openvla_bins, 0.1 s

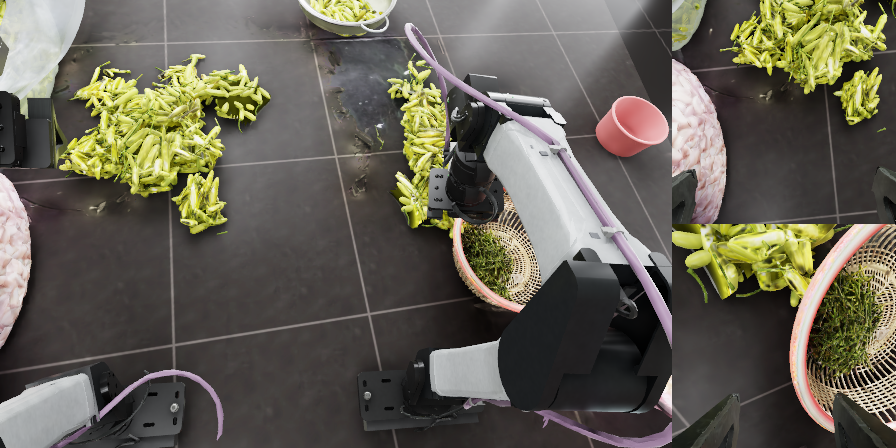R 195 -14 659, 12 39 91, 98 7 -16, 48. L -354 -88 445, -15 -4 99, 99 -3 15, 90. Camera 719, 13 -40 -91

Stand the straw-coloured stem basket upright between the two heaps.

128 128 128 128 128 128 137 128 128 128 128 128 128 255
